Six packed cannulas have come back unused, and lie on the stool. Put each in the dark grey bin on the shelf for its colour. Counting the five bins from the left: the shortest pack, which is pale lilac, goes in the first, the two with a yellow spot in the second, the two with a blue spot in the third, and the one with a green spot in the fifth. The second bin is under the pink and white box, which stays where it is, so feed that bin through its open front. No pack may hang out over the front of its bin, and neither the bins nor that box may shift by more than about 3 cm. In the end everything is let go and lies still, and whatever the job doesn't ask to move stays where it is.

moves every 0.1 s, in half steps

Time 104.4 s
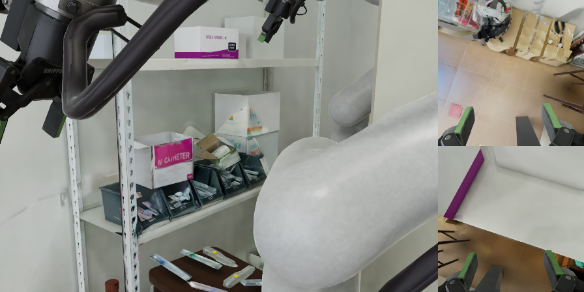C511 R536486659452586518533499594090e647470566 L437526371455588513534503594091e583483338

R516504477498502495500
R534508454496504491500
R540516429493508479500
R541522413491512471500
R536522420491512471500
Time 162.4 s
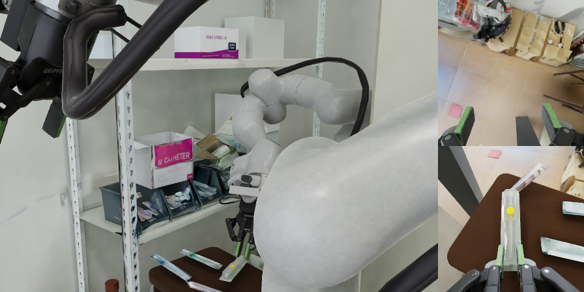C511 R512624493474571435407501538020e542534635 L437526371455588513534503594091e583483338

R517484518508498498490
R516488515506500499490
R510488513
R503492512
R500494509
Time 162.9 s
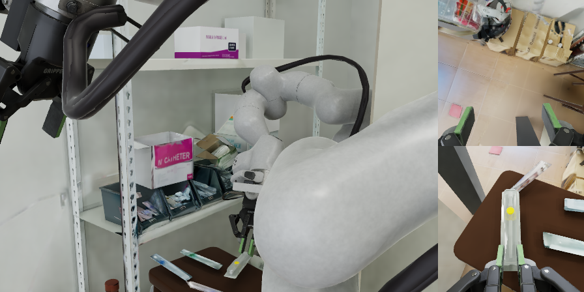C511 R514623495475573436407500537020e543530636 L437526371455588513534503594091e583483338

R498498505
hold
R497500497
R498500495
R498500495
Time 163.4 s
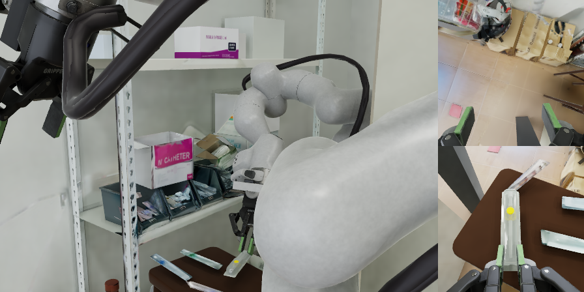C511 R514622496474573437407500537020e543529636 L437526371455588513534503594091e583483338

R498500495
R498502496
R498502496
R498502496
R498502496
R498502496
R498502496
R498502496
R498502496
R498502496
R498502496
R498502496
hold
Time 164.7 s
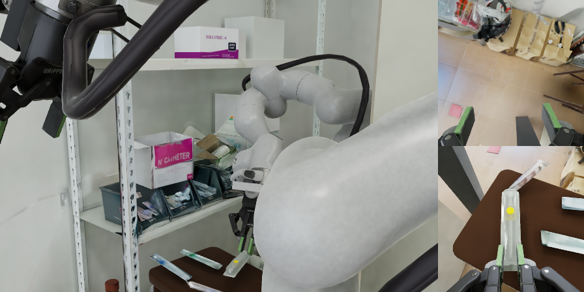C511 R514622495474573437408500538020e543529636 L437526371455588513534503594091e583483338

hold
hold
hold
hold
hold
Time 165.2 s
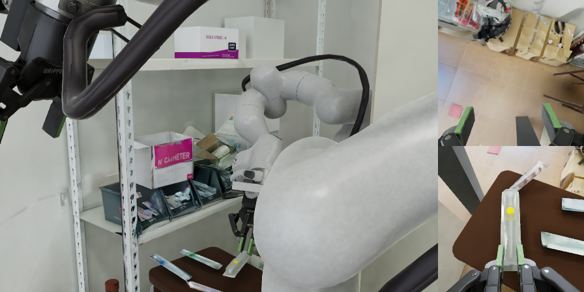C511 R514622495474573437407500538020e543530636 L437526371455588513534503594091e583483338

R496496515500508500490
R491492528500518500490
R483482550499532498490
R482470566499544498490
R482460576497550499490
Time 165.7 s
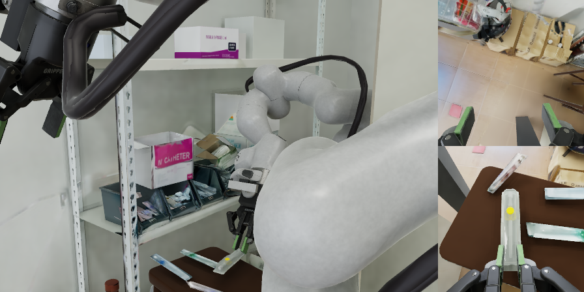C511 R510623501465574442414500551020e548530640 L437526371455588513534503594091e583483338

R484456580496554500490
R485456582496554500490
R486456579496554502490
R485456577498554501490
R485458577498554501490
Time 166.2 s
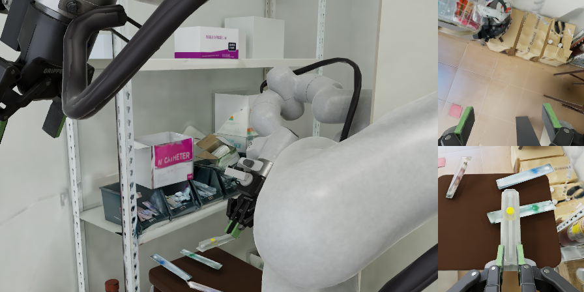C511 R504618516447573457437500577020e562532650 L437526371455588513534503594091e583483338

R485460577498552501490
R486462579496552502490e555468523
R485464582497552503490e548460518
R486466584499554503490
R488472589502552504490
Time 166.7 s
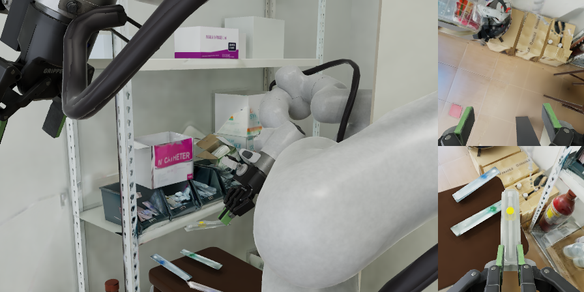C511 R498614530436573476466501594020e570532654 L437526371455588513534503594091e583483338

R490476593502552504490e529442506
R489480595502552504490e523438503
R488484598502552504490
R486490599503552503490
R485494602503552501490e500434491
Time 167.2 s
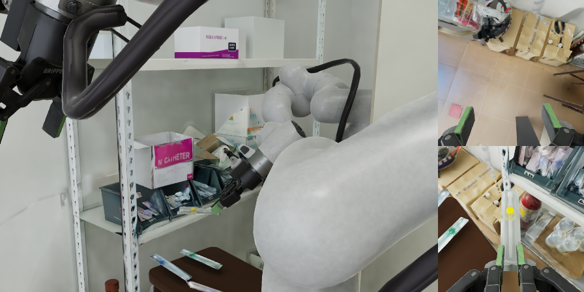C511 R492612546429570498500502600020e572529655 L437526371455588513534503594091e583483338

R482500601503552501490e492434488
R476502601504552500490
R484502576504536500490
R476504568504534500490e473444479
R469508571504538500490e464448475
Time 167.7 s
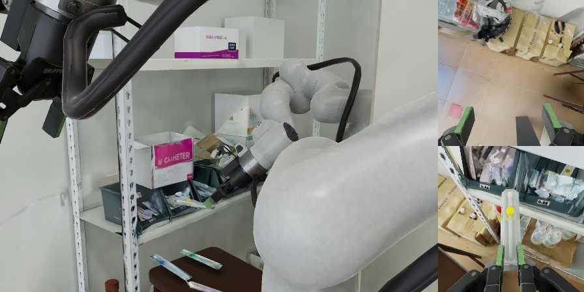C511 R487613560430569518528503596020e571526654 L437526371455588513534503594091e583483338

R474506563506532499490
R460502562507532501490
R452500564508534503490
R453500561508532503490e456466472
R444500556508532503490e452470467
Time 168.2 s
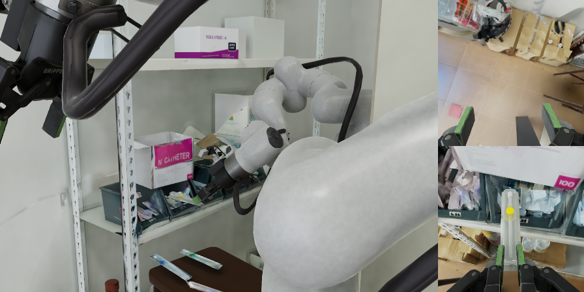C511 R477614571433566534547502588020e565524651 L437526371455588513534503594091e583483338

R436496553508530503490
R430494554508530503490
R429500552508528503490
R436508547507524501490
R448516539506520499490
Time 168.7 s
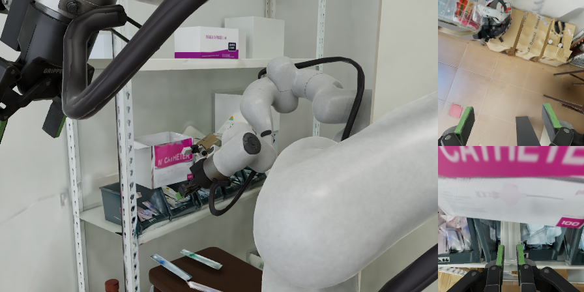C511 R463612580436561547561503579020e557524646 L437526371455588513534503594091e583483338

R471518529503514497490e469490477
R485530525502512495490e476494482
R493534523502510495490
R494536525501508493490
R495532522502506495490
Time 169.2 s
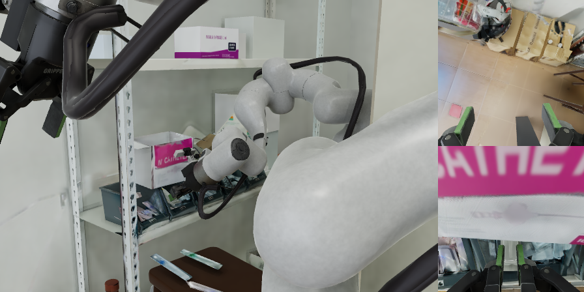C511 R457615583438559551565502576020e553525644 L437526371455588513534503594091e583483338

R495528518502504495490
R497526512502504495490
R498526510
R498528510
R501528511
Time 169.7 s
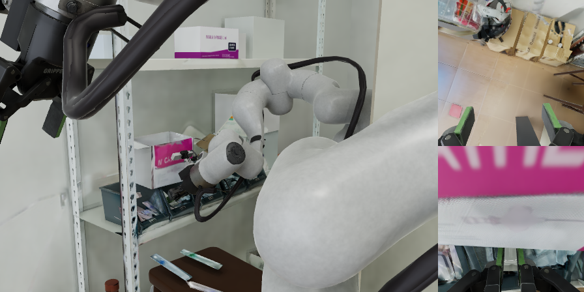C511 R455618585439559553567501574020e551526642 L437526371455588513534503594091e583483338

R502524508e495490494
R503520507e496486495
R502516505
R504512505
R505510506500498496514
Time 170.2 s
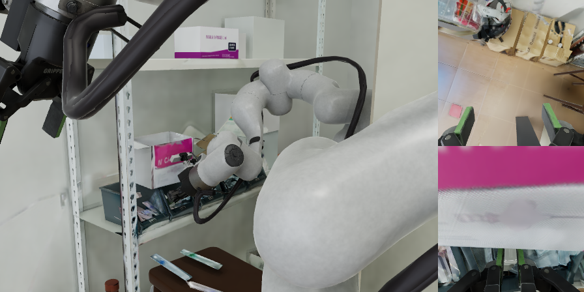C511 R455620585440559553567501574020e550526642 L437526371455588513534503594091e583483338

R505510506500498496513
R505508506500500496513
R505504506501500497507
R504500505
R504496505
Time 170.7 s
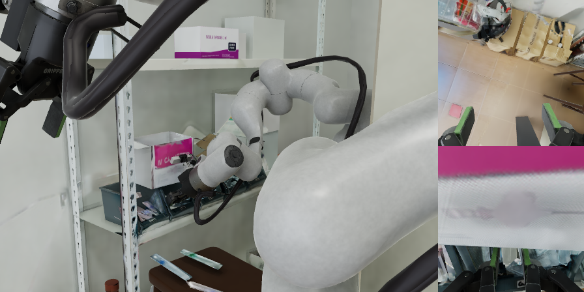C511 R455621586441560553567501574033e550526642 L437526371455588513534503594091e583483338

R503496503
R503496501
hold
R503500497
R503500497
